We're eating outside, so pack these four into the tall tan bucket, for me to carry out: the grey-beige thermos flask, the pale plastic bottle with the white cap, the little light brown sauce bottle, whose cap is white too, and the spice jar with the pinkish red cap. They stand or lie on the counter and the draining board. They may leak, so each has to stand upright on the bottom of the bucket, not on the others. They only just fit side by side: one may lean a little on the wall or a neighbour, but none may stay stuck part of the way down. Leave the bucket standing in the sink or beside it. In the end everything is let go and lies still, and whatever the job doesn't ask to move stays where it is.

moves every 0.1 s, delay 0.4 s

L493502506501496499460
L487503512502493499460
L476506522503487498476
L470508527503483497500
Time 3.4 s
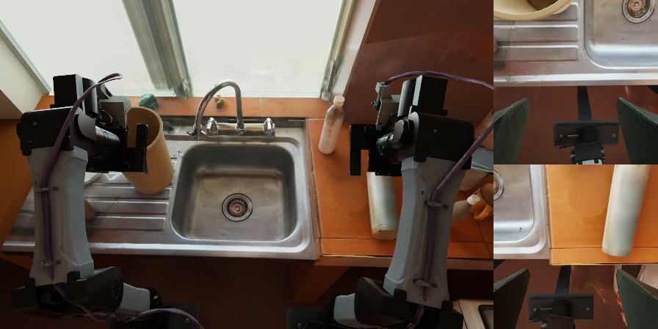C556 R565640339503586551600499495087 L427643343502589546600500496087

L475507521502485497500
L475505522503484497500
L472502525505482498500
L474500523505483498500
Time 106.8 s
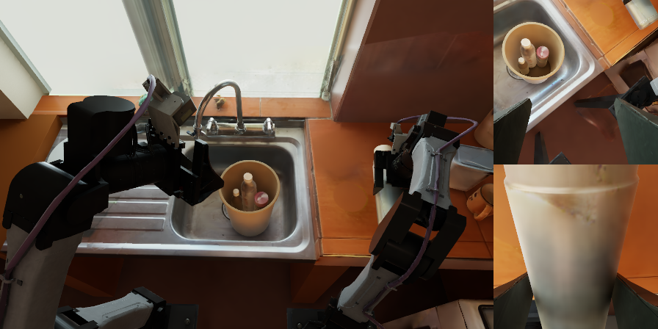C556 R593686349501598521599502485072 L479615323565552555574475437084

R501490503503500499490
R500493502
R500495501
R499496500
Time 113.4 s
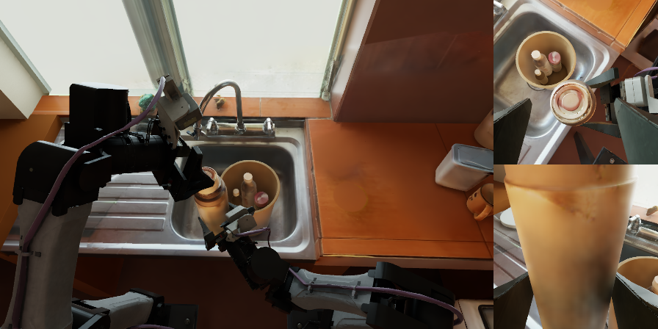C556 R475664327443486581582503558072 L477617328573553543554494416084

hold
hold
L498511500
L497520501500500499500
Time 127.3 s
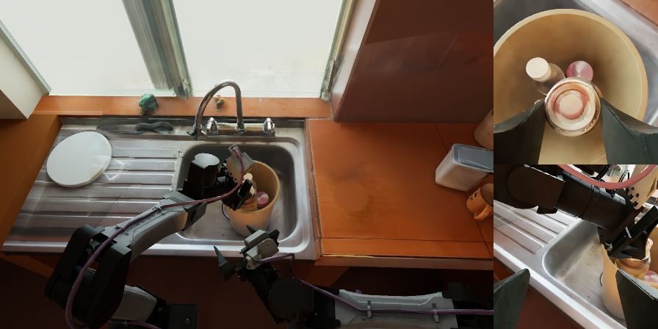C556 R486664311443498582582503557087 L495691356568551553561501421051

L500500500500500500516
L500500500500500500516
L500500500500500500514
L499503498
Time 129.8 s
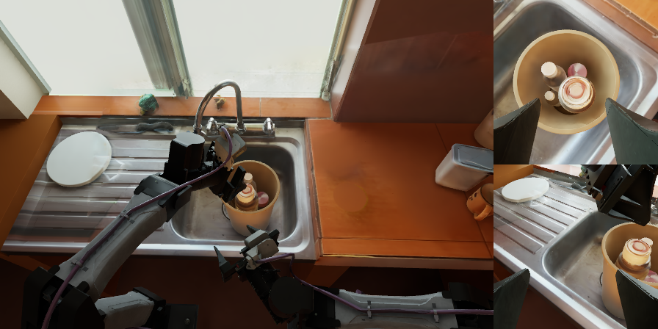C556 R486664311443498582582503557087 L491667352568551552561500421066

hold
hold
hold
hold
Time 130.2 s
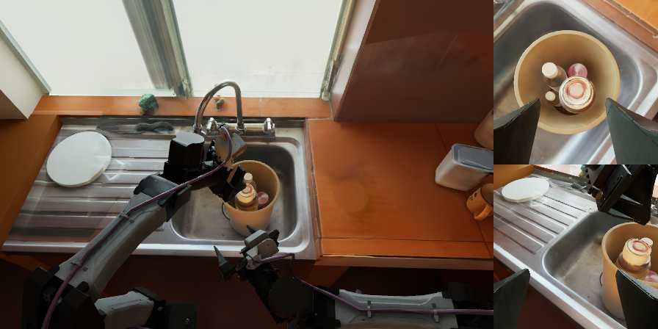C556 R486664311443498582582503557087 L491667352568551552561500420066

hold
hold
hold
hold
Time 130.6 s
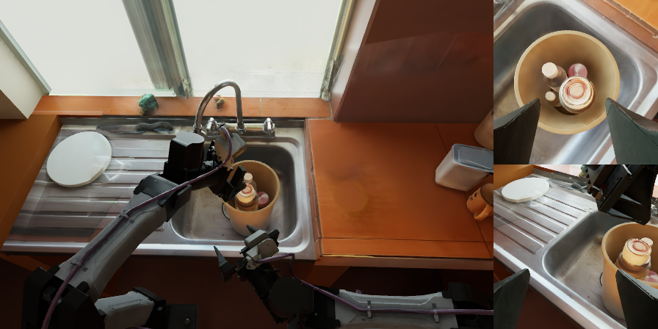C556 R486664311443498582582503557087 L491667352568551552561500420066

hold
hold
hold
hold
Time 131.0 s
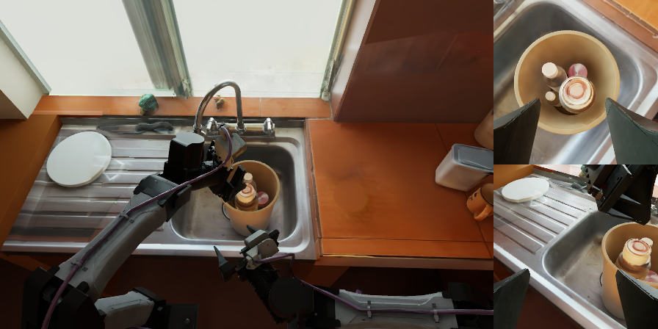C556 R486664311443498582582503557087 L491667352568551552561500420066

done
